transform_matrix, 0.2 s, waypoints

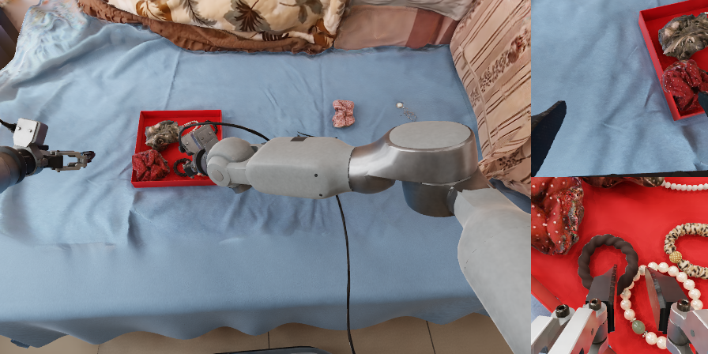R 561 174 27, 45 38 -81, 64 -77 0, 26. L 512 412 177, 63 -12 -77, -18 -98 0, 100. Camera 104 29 820, 46 -6 -89, -5 -100 4
right matrix: 0.622 0.639 0.453 0.561 0.516 -0.769 0.377 0.174 0.589 -0.001 -0.808 0.027; gripper: 0.026
left matrix: 0.754 -0.178 0.632 0.512 -0.136 -0.984 -0.116 0.412 0.643 0.002 -0.766 0.177; gripper: 0.100

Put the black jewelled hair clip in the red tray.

right matrix: 0.621 0.640 0.453 0.560 0.517 -0.769 0.377 0.171 0.589 0.000 -0.808 0.033; gripper: 0.027
left matrix: 0.754 -0.178 0.632 0.512 -0.136 -0.984 -0.115 0.412 0.642 0.001 -0.767 0.177
